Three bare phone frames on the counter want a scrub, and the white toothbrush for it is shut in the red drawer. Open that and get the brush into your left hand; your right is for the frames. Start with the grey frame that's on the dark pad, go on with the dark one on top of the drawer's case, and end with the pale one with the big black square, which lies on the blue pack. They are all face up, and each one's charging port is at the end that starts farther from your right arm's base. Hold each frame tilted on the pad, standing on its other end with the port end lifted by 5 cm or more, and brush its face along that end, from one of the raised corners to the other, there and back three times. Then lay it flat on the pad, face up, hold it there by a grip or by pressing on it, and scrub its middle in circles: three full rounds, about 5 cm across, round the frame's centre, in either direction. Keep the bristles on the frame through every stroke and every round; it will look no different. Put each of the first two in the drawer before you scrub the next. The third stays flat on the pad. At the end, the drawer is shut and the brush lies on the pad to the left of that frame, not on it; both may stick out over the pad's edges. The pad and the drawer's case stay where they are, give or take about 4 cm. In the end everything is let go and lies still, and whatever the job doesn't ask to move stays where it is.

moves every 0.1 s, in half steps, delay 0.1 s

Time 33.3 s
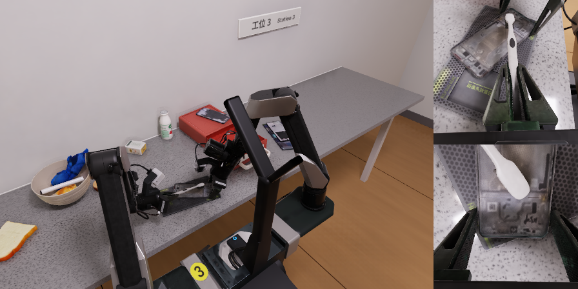C537 R493698441455589500497499600074 L466685422569541560569489428010

L500526500
L500522498
L493510479496500501491
L485504458493500505491
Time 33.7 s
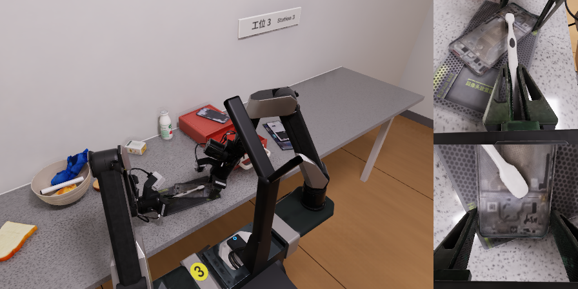C537 R493698441455589500497499600074 L465688421570540560568491427011

L469502456491498505491
L456500468492498503490
L446500493494498503491
L442500515493496505491
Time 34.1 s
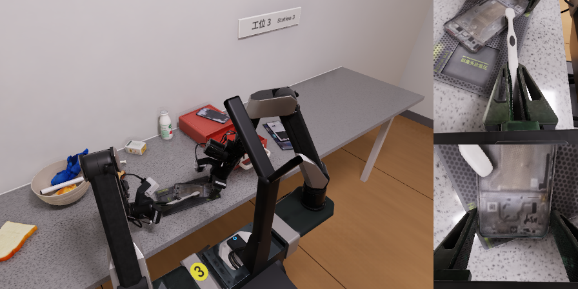C537 R493698441455589500497499600074 L460689414569544557567489427011

L453504534496496503491
L464508548498498504491
L490508551
L508504551498500504491
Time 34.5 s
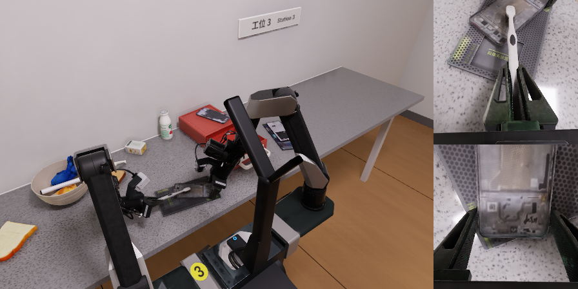C537 R493698441455589500497499600074 L452689422568547557569488428010

L533504540
L549504528
L558502503498502502491
L558498487
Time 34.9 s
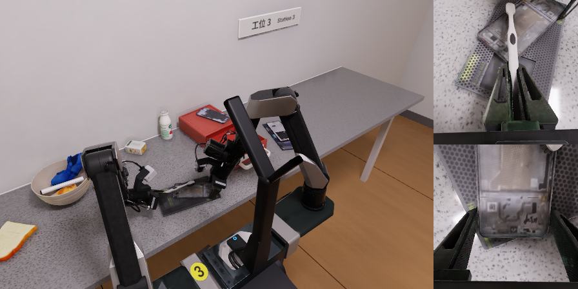C537 R493698441455589500497499600074 L457689428566548558570490429010

L546500468496502503491
L536502454
L510500449
L495500447496502501491
